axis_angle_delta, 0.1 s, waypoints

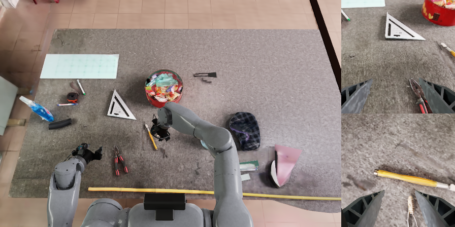R 411 67 63, -21 30 -93, 82 57 1, 43. L 327 377 158, 67 -13 -73, -15 -99 4, 67. Camera 62 -18 1253, 38 1 -92, 1 -100 -1

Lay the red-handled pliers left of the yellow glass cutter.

right position: -6.1 -0.9 0.6; rotation: 0.38 0.14 -0.91 7.1; gripper: 4.4
left position: -1.7 -4.4 -4.0; rotation: -0.05 0.61 0.79 13.0; gripper: 6.6
